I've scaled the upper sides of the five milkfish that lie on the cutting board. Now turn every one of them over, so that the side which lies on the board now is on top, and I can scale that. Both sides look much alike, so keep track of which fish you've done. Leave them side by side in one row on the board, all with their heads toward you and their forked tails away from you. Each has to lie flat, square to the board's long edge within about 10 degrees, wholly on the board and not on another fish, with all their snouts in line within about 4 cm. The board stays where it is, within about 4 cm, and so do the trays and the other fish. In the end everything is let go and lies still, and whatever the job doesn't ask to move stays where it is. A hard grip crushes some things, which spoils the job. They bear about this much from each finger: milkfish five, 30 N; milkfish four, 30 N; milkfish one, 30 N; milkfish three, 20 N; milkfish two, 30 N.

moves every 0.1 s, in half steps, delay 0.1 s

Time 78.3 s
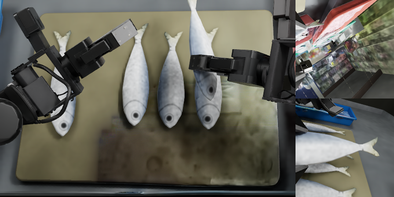C572 R511673323422553532559580513052e617612257 L484654335586486549513414451073e391634241

R479478513501498522500 L506500508486498495500e506510498
R477478513501498522500e490524501 L508500506484498493500e508512498
R483484511501500516500e490522501 L506502504488498495500
R483482511501500518500 L506504504488500497500
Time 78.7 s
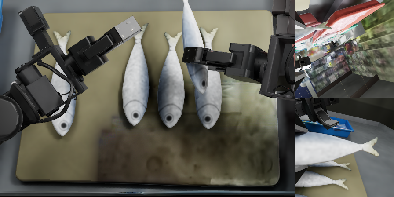C572 R507669325415541532547587513052e615615257 L486654336585487551511409460073e392635241

R479478513501498522500 L508504506484500495500
R477478515499498524500 L508502508484498495500
R483484511499500518500 L506500508488498497500
R483484511501500518500 L508500506488500495500
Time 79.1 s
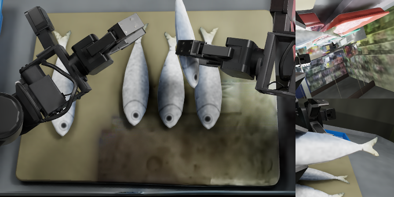C572 R503666327409528531534593513052e613618258 L487655337585490553508405470073e393635242

R479478513501498522500 L508500506486500495500
R477478515501498522500 L506502508486498495500
R483482513501500518500 L504500506490498497500
R484482509501500518500 L510500507492500496500
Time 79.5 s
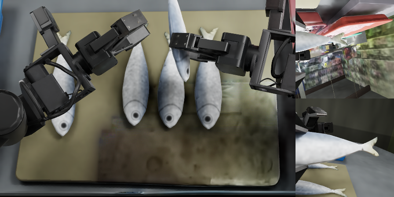C572 R499663329406515530520597515052e610621260 L489656338584492554504402479073e394636242

R485482511501500518500 L515500509494500498500
R485484511499500516500 L515500511496500498500
R484484509499498514500 L511500511496500498500
R486484509501498514500 L511502509494500498500
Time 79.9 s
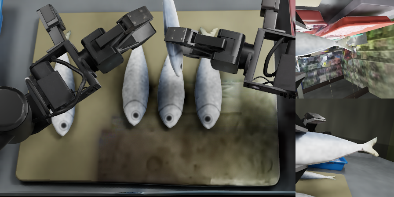C572 R497660331405504530509599514052e607624261 L492656339584493554502401483073e395637244

R490486507501500510500e488514501 L506500508
R492490504500500506500e492514498 L508500506
R492490504500500506500 L508500508
R492488506500500508500 L509500510
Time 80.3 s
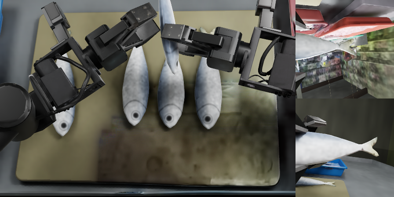C572 R495659332404499530504599514052e605626262 L494655340584493554501401485073e397638245

R494490504500500508500 L507500510
R494490504500500506500 L506500508
R494490504500500506500 L506500508
R494488504502498506500 L506502508
